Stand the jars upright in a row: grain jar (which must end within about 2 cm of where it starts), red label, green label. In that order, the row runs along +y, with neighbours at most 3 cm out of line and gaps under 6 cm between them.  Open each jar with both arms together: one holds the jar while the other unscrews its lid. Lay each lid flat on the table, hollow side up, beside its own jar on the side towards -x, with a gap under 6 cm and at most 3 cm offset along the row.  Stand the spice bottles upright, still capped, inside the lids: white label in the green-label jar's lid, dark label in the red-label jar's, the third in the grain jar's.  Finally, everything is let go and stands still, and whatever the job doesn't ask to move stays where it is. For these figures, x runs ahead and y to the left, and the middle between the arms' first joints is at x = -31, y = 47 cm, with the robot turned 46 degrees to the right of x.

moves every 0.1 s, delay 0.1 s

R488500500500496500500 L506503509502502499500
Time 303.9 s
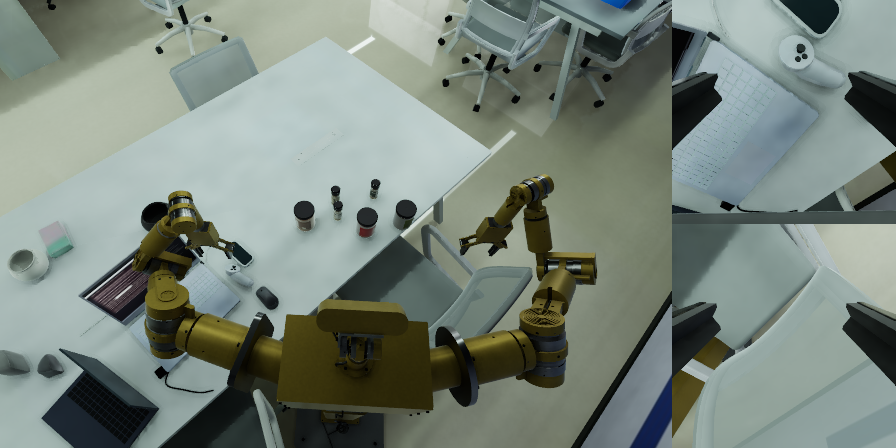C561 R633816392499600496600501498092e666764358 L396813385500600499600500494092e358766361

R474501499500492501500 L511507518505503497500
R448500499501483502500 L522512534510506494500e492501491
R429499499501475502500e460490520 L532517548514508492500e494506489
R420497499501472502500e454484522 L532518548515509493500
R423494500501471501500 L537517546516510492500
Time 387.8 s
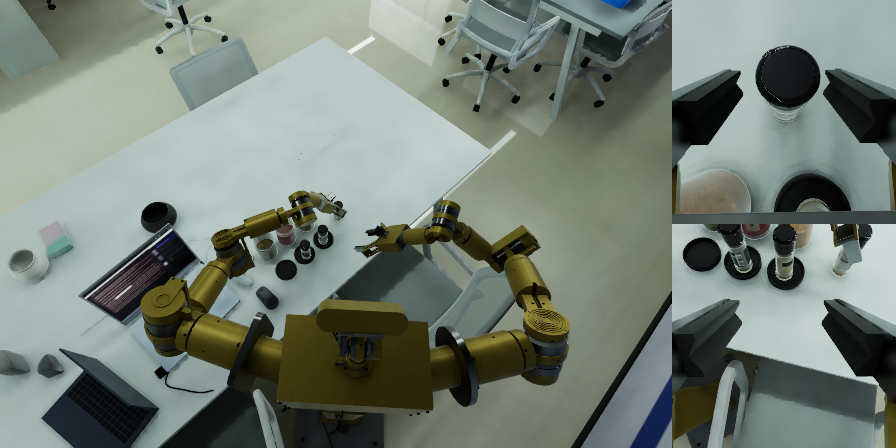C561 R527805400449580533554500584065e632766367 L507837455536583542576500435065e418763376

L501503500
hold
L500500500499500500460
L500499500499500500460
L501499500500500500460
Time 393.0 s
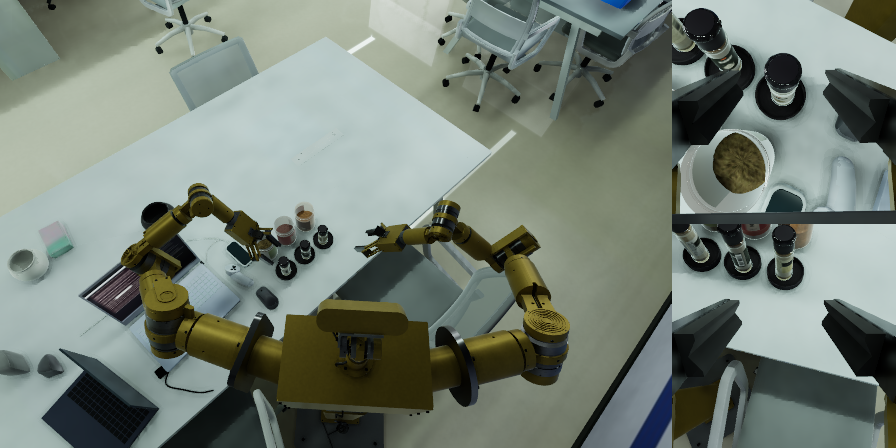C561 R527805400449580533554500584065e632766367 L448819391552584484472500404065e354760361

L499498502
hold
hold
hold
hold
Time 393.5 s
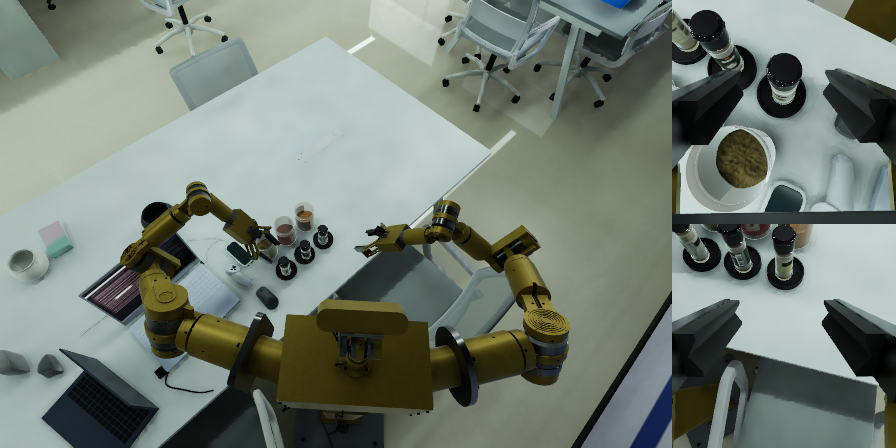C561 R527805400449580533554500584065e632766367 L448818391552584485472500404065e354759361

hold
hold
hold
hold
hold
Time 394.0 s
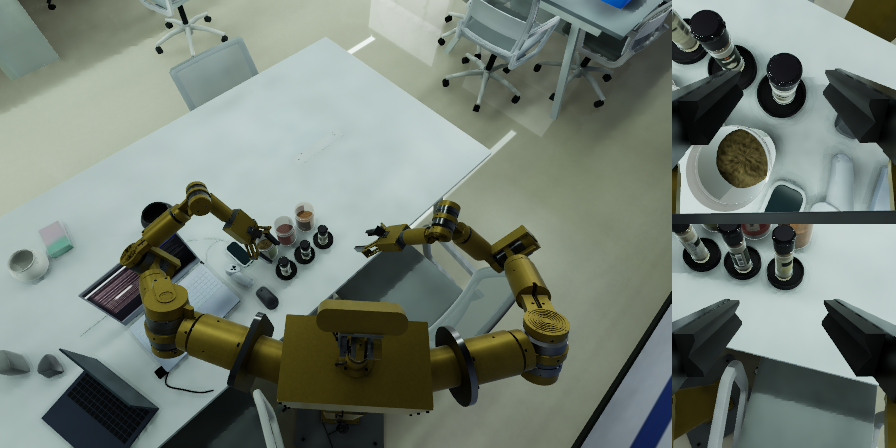C561 R527805400449580533554500584065e632766367 L448818391552584485472500404065e354759361

hold
hold
hold
hold
hold
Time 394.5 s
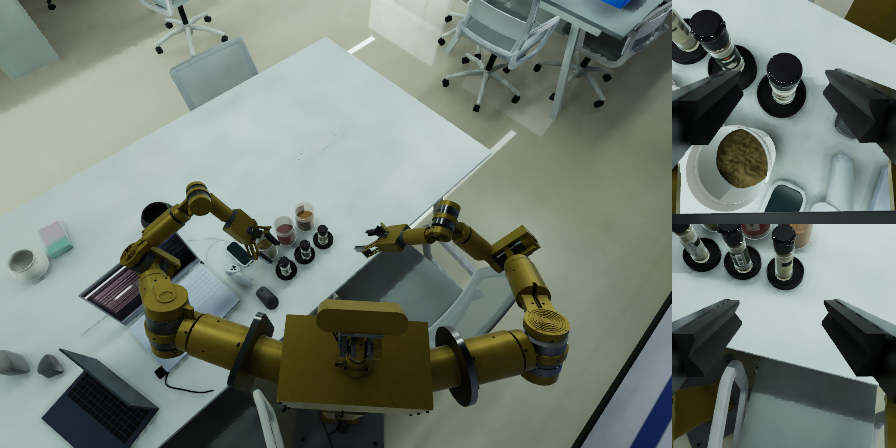C561 R527805400449580533554500584065e632766367 L448818391552584485472500404065e354759361

done
